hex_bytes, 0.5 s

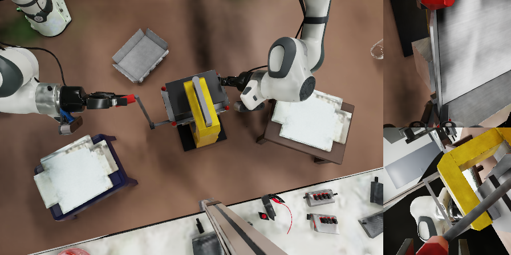R -200 709 234, 99 15 3, -15 86 48, 46. L 111 899 377, -59 72 37, -81 -54 -24, 11. Camera 1078, 0 98 21, 100 0 0

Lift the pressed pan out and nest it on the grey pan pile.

5A080157980080080079B7F28127F67F380880CFFF
